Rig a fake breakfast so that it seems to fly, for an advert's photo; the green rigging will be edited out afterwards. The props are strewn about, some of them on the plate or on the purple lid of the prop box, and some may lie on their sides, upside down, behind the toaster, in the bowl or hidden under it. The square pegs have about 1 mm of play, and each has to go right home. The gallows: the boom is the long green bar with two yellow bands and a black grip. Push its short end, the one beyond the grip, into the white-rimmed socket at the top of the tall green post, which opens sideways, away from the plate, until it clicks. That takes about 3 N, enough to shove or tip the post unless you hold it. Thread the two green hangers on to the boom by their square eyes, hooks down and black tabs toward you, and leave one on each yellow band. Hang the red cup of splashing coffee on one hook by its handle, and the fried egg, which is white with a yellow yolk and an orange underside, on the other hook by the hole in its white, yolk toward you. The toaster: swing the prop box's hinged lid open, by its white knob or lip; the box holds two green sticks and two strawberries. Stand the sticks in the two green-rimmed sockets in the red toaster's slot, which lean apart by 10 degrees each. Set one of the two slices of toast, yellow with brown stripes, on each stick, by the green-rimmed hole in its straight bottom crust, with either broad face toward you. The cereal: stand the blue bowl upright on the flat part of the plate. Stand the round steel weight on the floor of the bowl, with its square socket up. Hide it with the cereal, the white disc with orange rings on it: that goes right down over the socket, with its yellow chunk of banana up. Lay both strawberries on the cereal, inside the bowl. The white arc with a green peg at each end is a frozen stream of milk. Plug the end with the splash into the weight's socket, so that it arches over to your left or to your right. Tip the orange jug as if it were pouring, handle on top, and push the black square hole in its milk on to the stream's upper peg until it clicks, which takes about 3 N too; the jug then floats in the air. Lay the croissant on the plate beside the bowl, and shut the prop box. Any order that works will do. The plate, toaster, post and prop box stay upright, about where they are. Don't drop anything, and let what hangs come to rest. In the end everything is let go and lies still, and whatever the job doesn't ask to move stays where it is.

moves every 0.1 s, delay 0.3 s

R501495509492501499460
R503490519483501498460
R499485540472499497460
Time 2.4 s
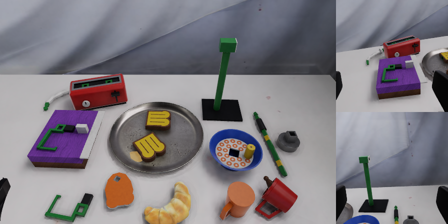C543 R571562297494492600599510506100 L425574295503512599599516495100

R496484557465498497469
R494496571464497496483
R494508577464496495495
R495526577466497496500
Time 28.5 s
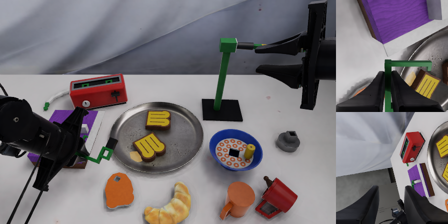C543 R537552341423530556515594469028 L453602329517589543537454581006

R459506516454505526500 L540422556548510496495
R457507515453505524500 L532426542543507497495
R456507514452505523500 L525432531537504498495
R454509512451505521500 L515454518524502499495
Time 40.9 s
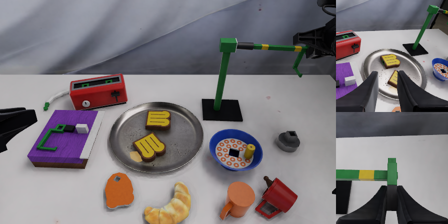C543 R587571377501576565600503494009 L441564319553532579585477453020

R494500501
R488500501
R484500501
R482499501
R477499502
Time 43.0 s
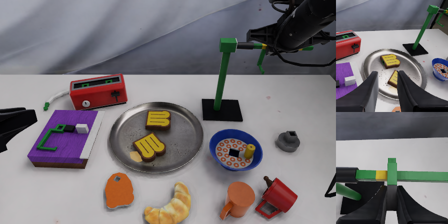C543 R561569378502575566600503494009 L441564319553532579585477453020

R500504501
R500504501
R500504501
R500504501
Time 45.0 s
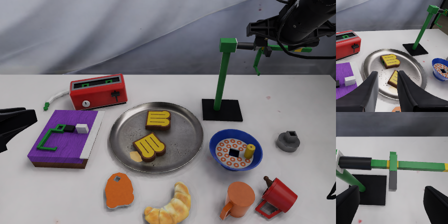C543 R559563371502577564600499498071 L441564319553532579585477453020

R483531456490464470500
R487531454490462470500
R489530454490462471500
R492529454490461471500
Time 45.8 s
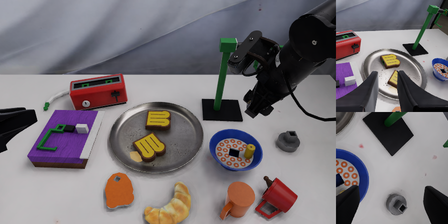C543 R550580346506587549562458566071 L441564319553532579585476453020

R505527454490459475500
R508526454490459475500
R510526454490458475500
R512525456490458476500
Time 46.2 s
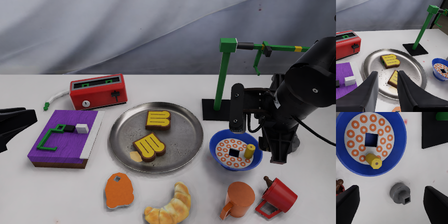C543 R549590330511590543511456589071 L441564319553532579585476453020

R514524456489458476500
R514520463491464480500
R513517470492470484500
R509510482495482490500
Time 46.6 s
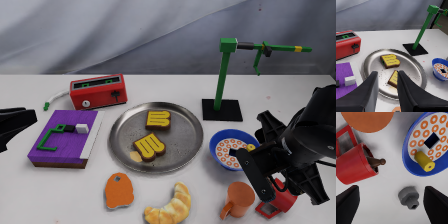C543 R553598315517591538458472586071 L441564319553532579585476453020

R504505491497491495500
R502502496499496499500
R502501497
R502502497
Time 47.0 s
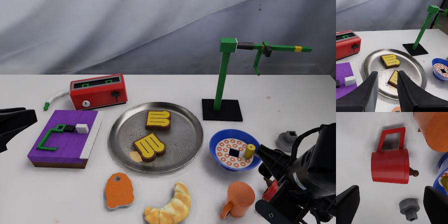C543 R556603306521591536431488571071 L441564319553532579585476453020

R502502497
R501502497
R501501498
hold
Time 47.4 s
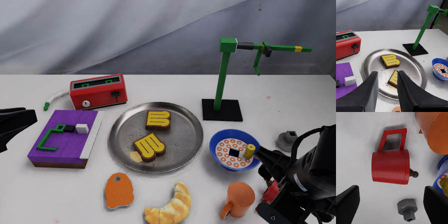C543 R556603306521591537429488569071 L441564319553532579585476453020

hold
hold
hold
R501510503
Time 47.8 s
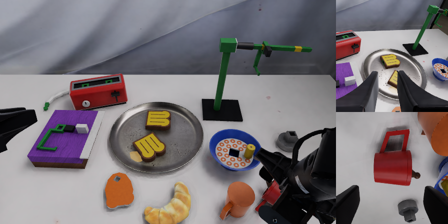C543 R556603306520591537428489569071 L441564319553532579585476453020

R502517505
R503522507499501500500
R504519507
R503516506
R503514504
R503512503
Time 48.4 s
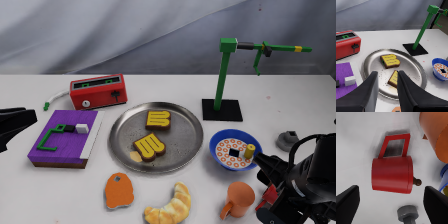C543 R556608307519591536428488568071 L441564319553532579585476453020

R503511503
R504511503
R504511503
R503511502
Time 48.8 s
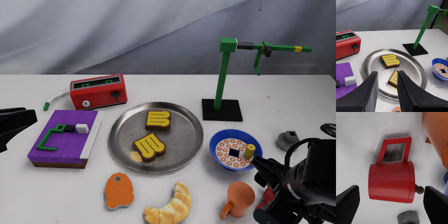C543 R556612308519591536428488568071 L441564319553532579585476453020

R503508502
R503505501
R503503501
R503503500
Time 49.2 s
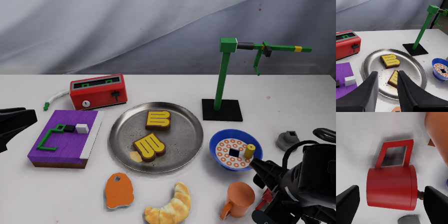C543 R557614309519591536428488568071 L441564319553532579585476453020

R503503500
R503503500
R502502500
hold
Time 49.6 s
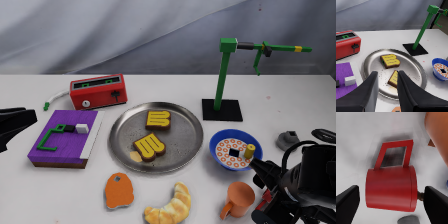C543 R557615309519591536428488568071 L441564319553532579585476453020

hold
hold
hold
R500500500499501500460
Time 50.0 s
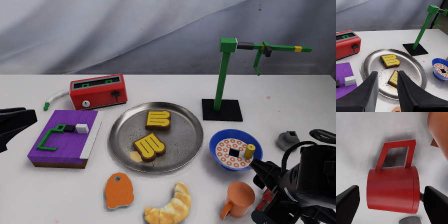C543 R557615309520591536428489569071 L441564319553532579585476453020

R500500500499500500460
R500500500500500501460
R499500500500500501460
R500485502501501500460
R501470505501502499460
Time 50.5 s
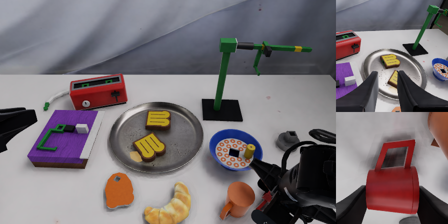C543 R557615309520591536428489569052 L441564319553532579585476453020

R501458504
R500453501
R497459498501501503490
R493466497501502506490
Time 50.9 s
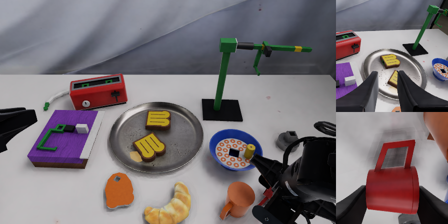C543 R557611310521591536429489569052 L441564319553532579585476453020

R480471503505509515490
R469474510508515522490
R458471516510523531490
R449466520512527538490
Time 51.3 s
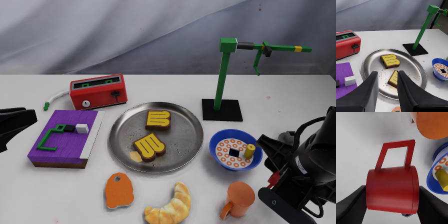C543 R555598310517592536432484572052 L441564319553532579585476453020

R444464524511529543490
R444465526510530545490
R447470530508529546490
R449476534507529546490
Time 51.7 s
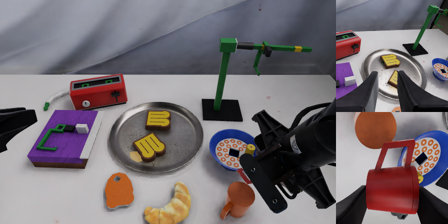C543 R542591315497590543466459585052 L441564319553532579585476453020

R458485541506529546490
R466490547506530546490
R483496552507532545490
R496500554508533543490
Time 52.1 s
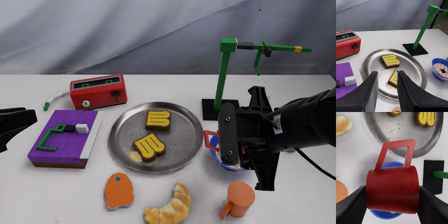C543 R528586323474581552511449585052 L441564319553532579585476453020

R514500554511535540490
R527498554513537539490
R545496549516539536490
R558493544518540534490
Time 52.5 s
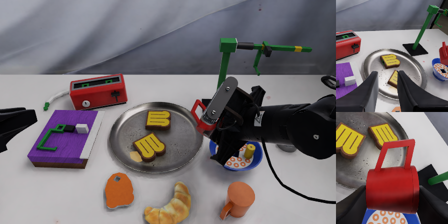C543 R524589338463563568562462569052 L441564319553532579585476453020

R570492538522539529490
R577492534524539526490
R559491528520528517490
R538490523516518511490
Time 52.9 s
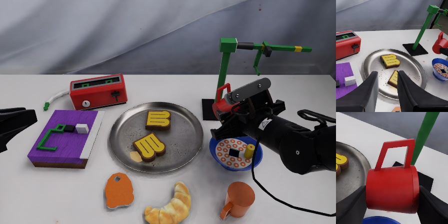C543 R538593353479541588594486530052 L441564319553532579585476453020

R518494526511509506490
R507497533509504504490
R503494525507502503490
R500490514506501501490
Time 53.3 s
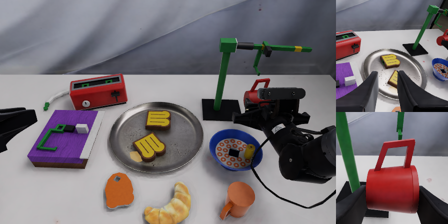C543 R557596363504524597600501496052 L441564319553532579585476453020

R498487507506499500490
R497486505506499500490
R497486504505499500490
R497485504505499500490
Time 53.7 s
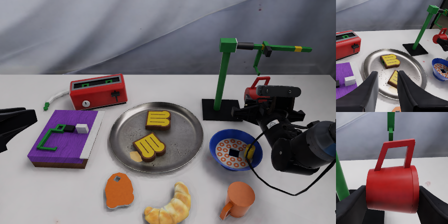C543 R559598368506523597600503493052 L441564319553532579585476453020

R497487504504499500490
R498490502504499500490
R499492501
R499495500
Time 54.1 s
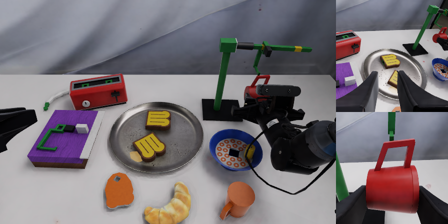C543 R558597369505521598600503494052 L441564319553532579585476453020

R500498500
hold
hold
hold
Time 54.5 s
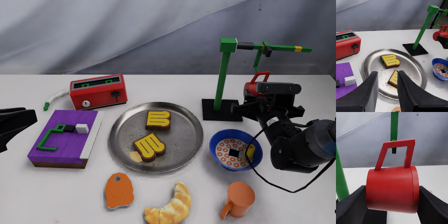C543 R558595370505518598600503494052 L441564319553532579585476453020

R500500503
R500499506501502499490
R500499507
R501502505
R502506502
R501508500
R500508500
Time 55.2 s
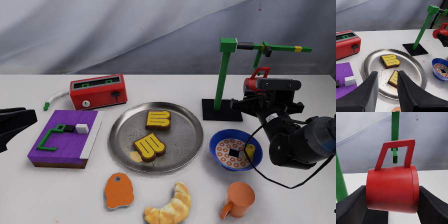C543 R558592371505515599600504494052 L441564319553532579585476453020

R500508500
R501508500
R501507499
R500504499
R500502500
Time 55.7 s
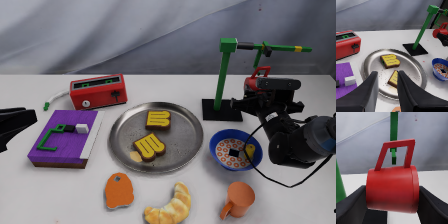C543 R558593372506516599600504493052 L441564319553532579585476453020

hold
hold
hold
hold
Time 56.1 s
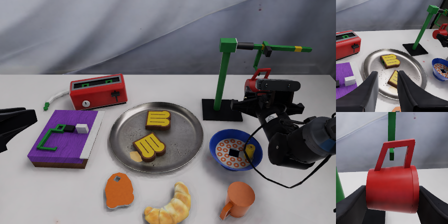C543 R559594372507517598600503492052 L441564319553532579585476453020

R498501499
R497501499499500501490
R498501502
R500501505
R501500508
R501500508
R501499509
R502499511
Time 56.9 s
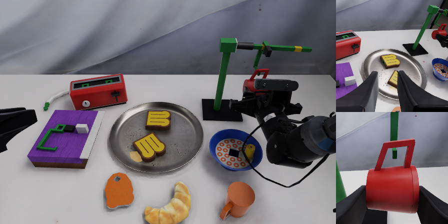C543 R558594372507518598600504493052 L441564319553532579585476453020

R504499512
R504499511
R503500508
R502502505
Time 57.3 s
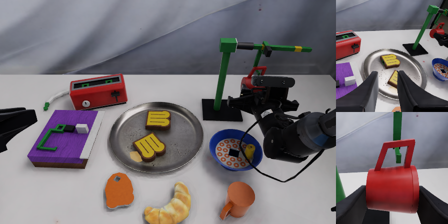C543 R557594375507518598600505493052 L441564319553532579585476453020

R501503502
R501506501
R502506501
R502503501
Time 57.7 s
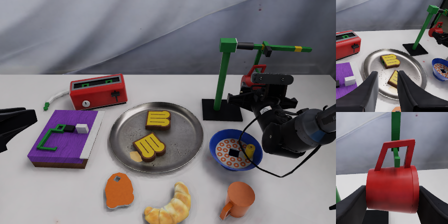C543 R558595378507518598600505492052 L441564319553532579585476453020

R502500501
hold
hold
hold
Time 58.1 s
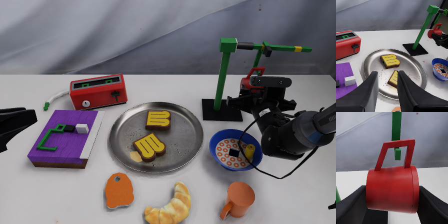C543 R558597378507518598600503492052 L441564319553532579585476453020

hold
hold
hold
hold
hold
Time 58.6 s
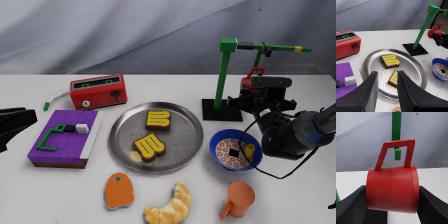C543 R558597378507518598600503493052 L441564319553532579585476453020

hold
R500500500500500499523 L497512503492500502505
R500500500500500499523 L495524506484500504505
R498499487500500500518 L485542513473497509500
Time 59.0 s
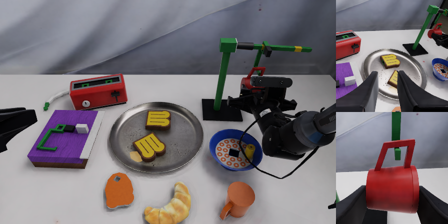C543 R558597378507518598600504493052 L441564319553532579585476453020

R496498474 L475555518467494514500
R498498469498500500500 L464559526467490520500
R501496471498501500500 L457557531470488524500
R515498477494505498500 L455547541480487526500
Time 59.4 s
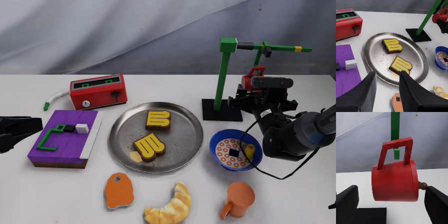C543 R559597375507518598600503493073 L438576322550554568587469461025

R527502480491508497500 L455539549487487528500
R548510474481512496500 L464526550495490524500
R566518466472515495500 L473516547500492520500
R569523450464514499500 L484505532503496513500
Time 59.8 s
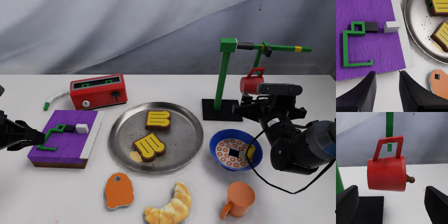C543 R560595368508520598600502491073 L427593331529581551595479478025

R561526437461510504500 L491498519504498507500
R534521430464501512500 L496494511504500504500
R511514428470494518500 L497493509505500503500
R481497433481484523500 L498493509505501502500
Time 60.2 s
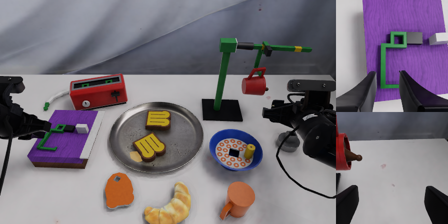C543 R584598355526549583596492475073 L419601342509588547599497487025

R461483439490477527500 L498493508504500502500
R445464450503471526500 L498494506503501502500
R437450459514468524500 L499495505
R436438467524468518500 L500497503
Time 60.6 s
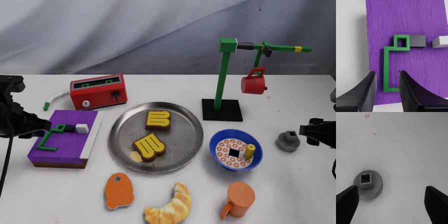C543 R587598335510571570598504482073 L419601343508587548599498487025

R439431471529469514500
R448437475529474509500
R458445478526479506500
R472466486517487504500
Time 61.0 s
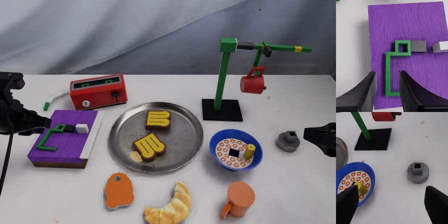C543 R570579322469554578595526519073 L419600344508586550599500486025

R483482492509492503500
R489493496504496503500
R492496497502497503500
R492496497502497503500
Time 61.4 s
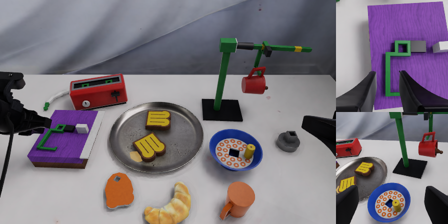C543 R561566317456537582589523538073 L419600344507586550599500486025

R492496497502497503500
R493496497502498502500
R496497498
R498498499
